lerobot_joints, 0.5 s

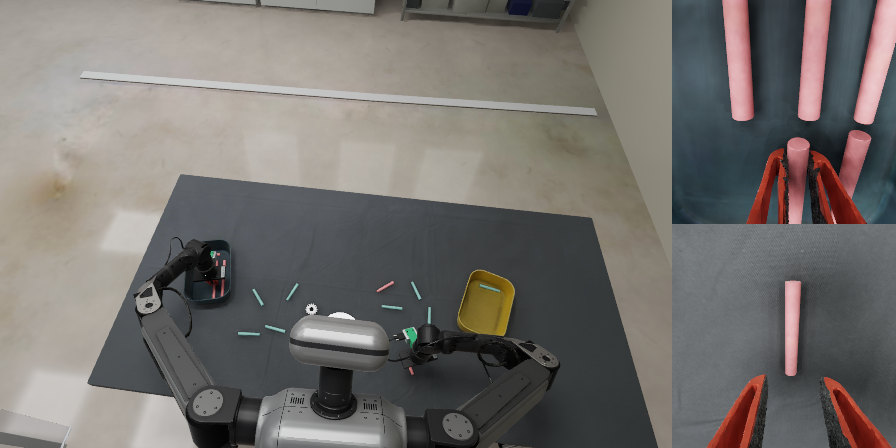R joints 13 126 -38 -30 -90 69, 259 -242 62, 1 0 -100, 35 -94 0, 30. L joints -20 134 -115 7 69 -32, 486 475 19, 0 0 -100, 21 -98 0, 11. Camera -107 -3 1363, 56 4 -83, 9 -100 2
{"right_j1.pos": 13.0, "right_j2.pos": 126.4, "right_j3.pos": -38.2, "right_j4.pos": -29.9, "right_j5.pos": -89.5, "right_j6.pos": 69.1, "right_grip.pos": 31, "left_j1.pos": -20.2, "left_j2.pos": 134.3, "left_j3.pos": -114.8, "left_j4.pos": 7.1, "left_j5.pos": 69.0, "left_j6.pos": -32.3, "left_grip.pos": 11}

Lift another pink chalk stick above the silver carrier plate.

{"right_j1.pos": 5.6, "right_j2.pos": 127.4, "right_j3.pos": -44.1, "right_j4.pos": -36.6, "right_j5.pos": -86.4, "right_j6.pos": 65.7, "right_grip.pos": 31, "left_j1.pos": -26.5, "left_j2.pos": 130.1, "left_j3.pos": -106.6, "left_j4.pos": 5.9, "left_j5.pos": 75.3, "left_j6.pos": -35.8, "left_grip.pos": 20}
